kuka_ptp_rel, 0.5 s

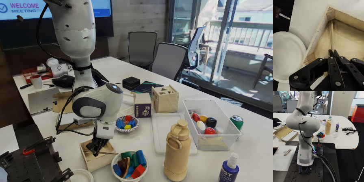R joints -8 40 8 -140 21 164 53, 361 30 51, -25 21 -94, 95 25 -19, 5. Camera 155 -510 635, 58 68 -45, 76 -65 -2

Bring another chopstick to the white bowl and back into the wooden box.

PTP_REL {A1 0.15, A2 -0.05, A3 -0.15, A4 0.07, A5 0.25, A6 -0.12, A7 -0.23}
GRIP(0.0)
